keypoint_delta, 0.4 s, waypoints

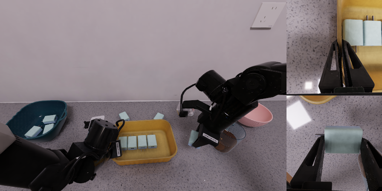R 174 362 231, -21 97 12, 44 -2 90, 47. L -115 425 239, 7 73 68, 98 -16 8, 7. Camera 489, 0 64 77, 100 0 0

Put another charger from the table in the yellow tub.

R425509553516498523464500446 L500500500496501500505499500
